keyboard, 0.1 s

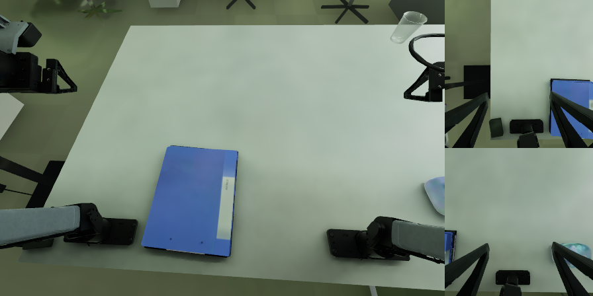R 432 308 285, 1 89 46, 100 0 -2, 98. L -396 308 324, 2 89 45, 100 0 -5, 98. Camera 618, -2 88 47, 100 2 0

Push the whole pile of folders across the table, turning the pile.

L> d17 f7 s5 k1 e4
